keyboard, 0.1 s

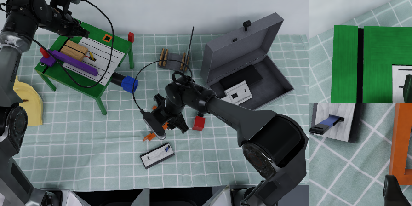R 64 784 247, -9 99 -6, -63 0 78, 34. L -218 631 491, 21 87 44, 91 -1 -42, 0. Camera 847, 3 93 37, 100 -3 0

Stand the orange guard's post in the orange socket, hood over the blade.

R> f9 s2 L> d2
